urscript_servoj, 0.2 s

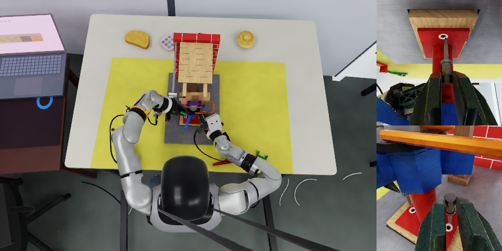R joints -33 -58 51 -23 62 1 -30, 333 -65 82, 86 45 -25, 46 -89 -4, 10. L joints -104 36 -126 40 93 9 58, 344 9 79, -3 -68 -73, 100 -4 0, 11. Camera -5 0 1024, 30 -1 -96, 0 -100 1
servoj([-0.5792, -1.0056, 0.8986, -0.3979, 1.0758, 0.0258, -0.5198]) # right
rq_move(222) # right
servoj([-1.8164, 0.6213, -2.1929, 0.6951, 1.6303, 0.1637, 1.0198]) # left
rq_move(221) # left

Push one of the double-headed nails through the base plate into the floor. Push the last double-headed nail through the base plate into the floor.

servoj([-0.5737, -1.0041, 0.9024, -0.3946, 1.0760, 0.0235, -0.5119]) # right
rq_move(255) # right
servoj([-1.8111, 0.6181, -2.1895, 0.6876, 1.6291, 0.1711, 1.0150]) # left
rq_move(255) # left
